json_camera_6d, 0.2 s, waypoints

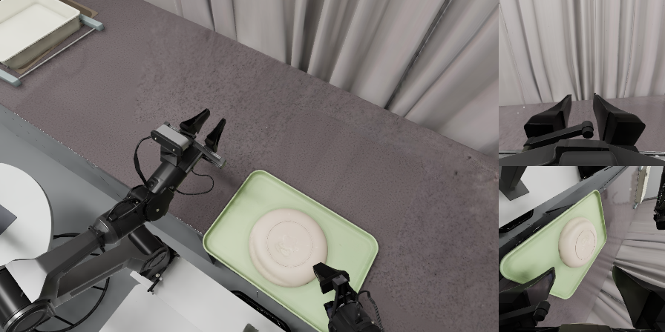R 150 243 635, -31 -30 90, -27 -88 -38, 98. L -78 -99 701, 55 -78 29, 83 52 -18, 37. Camera 802, 0 -46 -89
{"right": {"position": [0.150, 0.243, 0.635], "rotation": [-0.913, 0.361, -0.190, -0.269, -0.884, -0.382], "gripper": 0.098}, "left": {"position": [-0.078, -0.099, 0.701], "rotation": [0.006, -0.343, -0.939, 0.835, 0.519, -0.184], "gripper": 0.037}}

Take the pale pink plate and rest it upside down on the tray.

{"right": {"position": [0.151, 0.247, 0.639], "rotation": [-0.913, 0.359, -0.191, -0.278, -0.894, -0.353], "gripper": 0.099}, "left": {"position": [-0.078, -0.099, 0.702], "rotation": [0.006, -0.344, -0.939, 0.835, 0.518, -0.184], "gripper": 0.038}}
